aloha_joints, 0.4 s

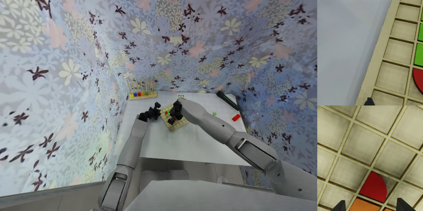R joints -31 -26 57 80 52 12 81, 539 -78 36, -1 0 -100, 58 82 -1, 40. L joints 4 6 -12 -75 -12 15 35, 614 50 19, 60 -59 -55, -71 -71 -1, 0. Torso joints -205. Base. Camera 162 61 824, 53 0 -85, -1 -100 0
[0.075, 0.103, -0.217, -1.307, -0.218, 0.268, 0.604, 0.00, -0.547, -0.453, 0.993, 1.400, 0.905, 0.209, 1.410, 0.44, -0.205, 0.000, 0.000, 0.000]

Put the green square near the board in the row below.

[0.069, 0.105, -0.219, -1.301, -0.226, 0.285, 0.599, 0.00, -0.542, -0.508, 0.914, 1.453, 0.850, 0.037, 1.450, 0.54, -0.205, 0.000, 0.000, 0.000]
